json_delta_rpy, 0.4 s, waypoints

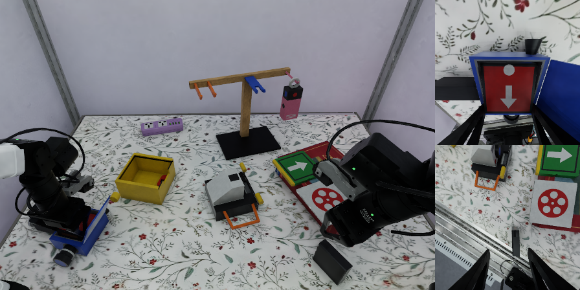R 147 -221 168, 31 28 -91, 54 -84 -7, 56. L 207 371 58, -2 -1 -100, -21 -98 1, 70. Camera -166 0 647, 76 2 -65, 1 -100 -1

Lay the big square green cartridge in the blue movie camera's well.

{"right": {"position": {"x": -22.1, "y": -26.6, "z": -26.8}, "rotation": {"roll": -7.1, "pitch": 4.5, "yaw": -0.8}, "grip": 0.59}, "left": {"position": {"x": -0.3, "y": 0.0, "z": -0.4}, "rotation": {"roll": 0.1, "pitch": -0.2, "yaw": -0.1}, "grip": 0.60}}
